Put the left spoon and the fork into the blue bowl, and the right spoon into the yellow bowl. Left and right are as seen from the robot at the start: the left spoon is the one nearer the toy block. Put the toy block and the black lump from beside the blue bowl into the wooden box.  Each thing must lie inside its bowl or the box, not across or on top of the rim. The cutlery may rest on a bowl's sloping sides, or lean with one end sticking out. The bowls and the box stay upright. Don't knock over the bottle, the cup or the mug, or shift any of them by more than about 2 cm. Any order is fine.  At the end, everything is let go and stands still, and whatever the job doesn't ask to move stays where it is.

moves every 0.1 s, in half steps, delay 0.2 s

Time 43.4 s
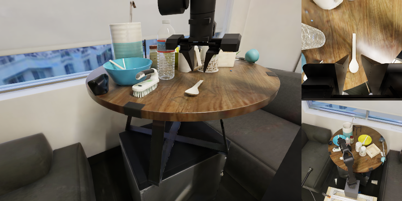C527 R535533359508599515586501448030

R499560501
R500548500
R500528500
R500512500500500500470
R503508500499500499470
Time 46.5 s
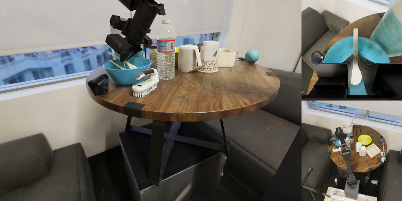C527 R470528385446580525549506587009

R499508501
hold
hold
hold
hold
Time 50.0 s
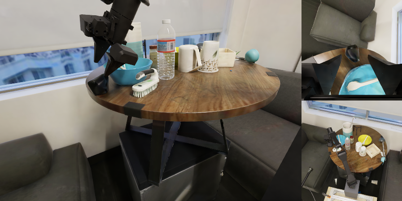C527 R458528354449586502444465575067

R484532501
R492520503
R496510501500500500460
R497504503500500500460
R497504500500498500460
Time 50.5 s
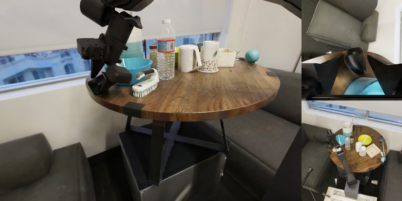C527 R454538354449586502443464574058

R500502500500500500460
R500500500500500500460
R500500500500500500460
R501490493
R503476486500498500490
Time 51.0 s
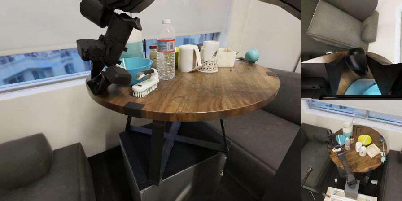C527 R454539354449586501443464574047

R521452476499502501490
R537430469496508501490
R569420470492518497490
R590418477490526493490
R609426493489534492490
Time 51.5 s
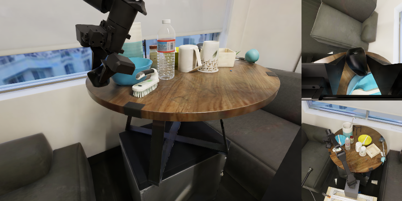C527 R459529349449586501445466576047

R613430505489538492490
R619438522489542492490
R619442534490544493490
R619450548492546494490
R617456555493548493490
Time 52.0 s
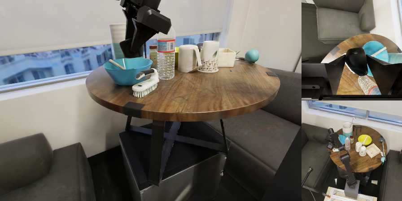C527 R486510350457590508469477592047

R615460563494552494490
R613464571493554496490
R609472578493556496490
R608476582493558496490
R605482588494560497490
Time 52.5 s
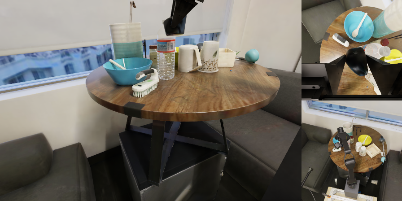C527 R514499366468593520511483598047

R602486593496560499490
R598494597497560500490
R595498600499560499490
R591510602497558497490
R586514603499556499490
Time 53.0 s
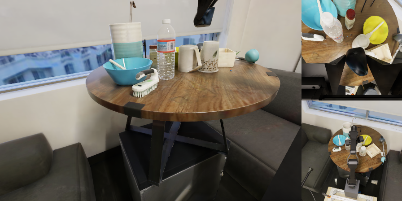C527 R541496390483594529558486580047

R582526605499554499490
R579534605500552500490
R572548603500546500490
R567558600501542499490
R558578592501538499490
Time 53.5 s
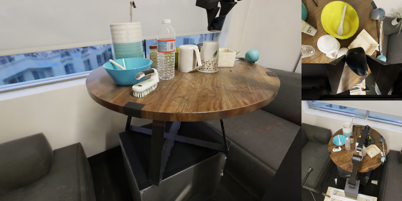C527 R563503416500595532588485545047

R551590585504534499490
R538596566504524499490
R530596549501518499490
R514580523500510500490
R504562507
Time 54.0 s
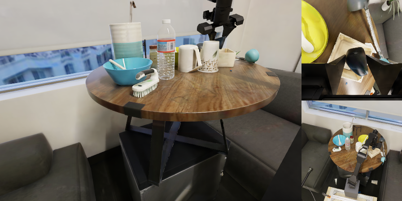C527 R577524436510594533597483518047

R499536501
R499522501
R500508500
hold
hold
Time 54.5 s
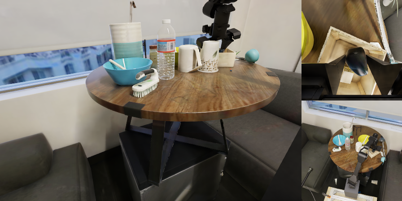C527 R578536438511594532597483515047

hold
R500498500501500499519
R500496500501500499519
R500486500500500500518
R500478500
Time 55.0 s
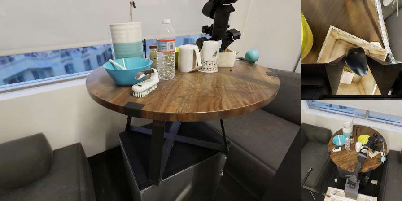C527 R578536438512594533597483515056

R500450497
R501430493500500503500
R503412477501500507500
R506408463503498511500
R508422458501496513500
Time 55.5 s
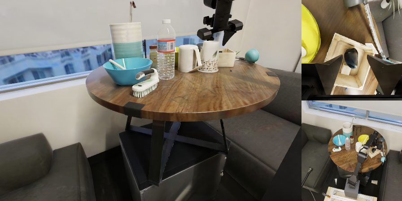C527 R578525437511594533597484515063

R508436460500494511500
R504460470500496506500
R504474482501498504500
R503490492
R503498497
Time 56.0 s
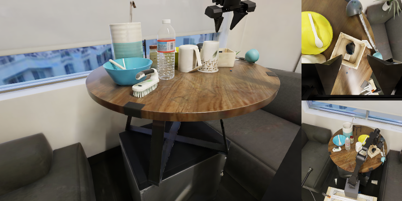C527 R579509429502594534598492518063

R501500499
hold
hold
hold
hold
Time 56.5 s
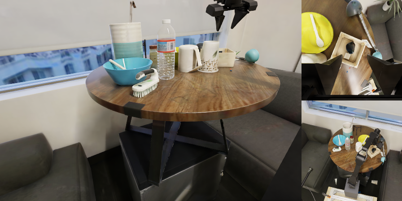C527 R580508428501594534598493517063

hold
hold
hold
hold
hold
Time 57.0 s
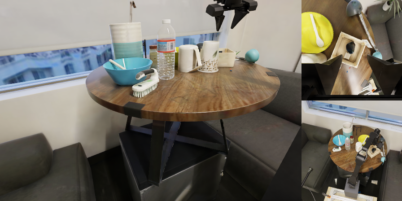C527 R580508428501594534598493517063

hold
hold
hold
hold
hold
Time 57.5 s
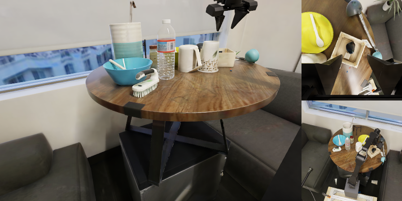C527 R580508428501594534598493517063

done
